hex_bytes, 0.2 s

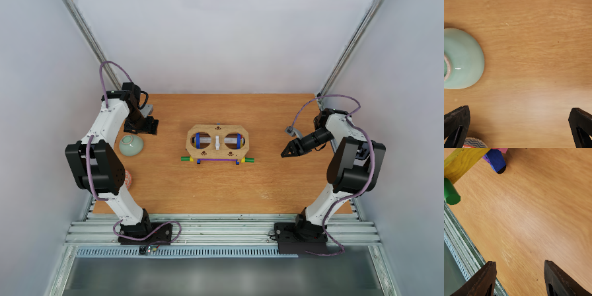R 268 729 397, -67 74 -9, 64 63 44, 39. L -327 696 488, -3 98 17, 100 4 -7, 82. Camera 858, 0 86 51, 100 0 0

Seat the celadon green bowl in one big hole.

8008008008008008009638056E08527F579783C1D8
